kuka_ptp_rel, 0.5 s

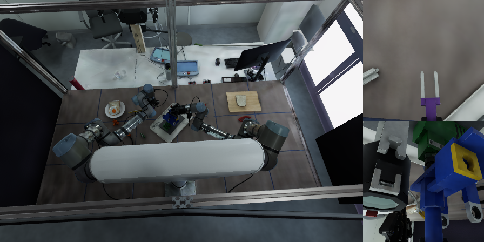R joints 40 -44 69 -10 117 195, 554 49 248, 19 85 -50, -98 22 0, 23. L joints -52 -141 -67 -96 -124 -54, 673 205 136, 0 0 -100, 9 -100 0, 13. Camera -192 -6 1651, 42 -3 -91, -7 -100 0

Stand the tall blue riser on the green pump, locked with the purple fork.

R: PTP_REL {A1 -0.23, A2 0.03, A3 -0.56, A4 0.51, A5 -0.22, A6 -0.07}
R: GRIP(0.2)
L: GRIP(0.1)
